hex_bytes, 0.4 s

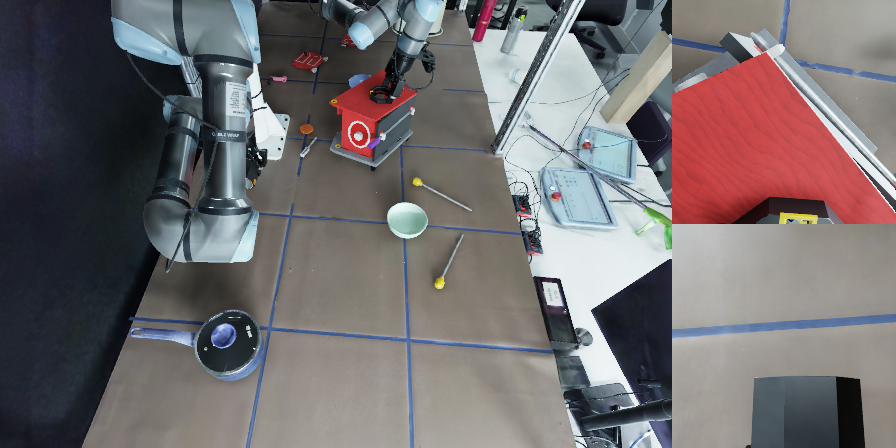R -295 937 869, -3 98 -20, -99 0 17, 66. L 183 771 1081, -28 96 -3, 8 -1 -100, 88. Camera 1024, 1 82 57, 100 -1 0

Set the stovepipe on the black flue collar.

800800800800800800B5E7037C884A800800800000
